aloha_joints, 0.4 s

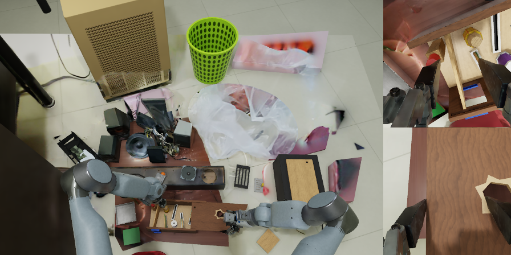R joints 16 49 -118 88 51 13 -11, 315 -134 89, 0 58 -82, 100 -2 -1, 69. L joints -32 -69 125 -92 -143 19 -20, 396 181 125, 0 1 -100, -37 -93 -1, 42. Camera 74 -16 1528, 48 3 -88, 2 -100 -2
[-0.564, -1.202, 2.176, -1.604, -2.490, 0.329, -0.345, 0.42, 0.275, 0.854, -2.065, 1.544, 0.889, 0.218, -0.185, 0.68]

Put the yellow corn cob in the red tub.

[-0.521, -1.219, 2.110, -1.583, -2.676, 0.269, -0.448, 0.42, 0.273, 0.736, -2.060, 1.477, 0.806, 0.300, -0.272, 0.50]
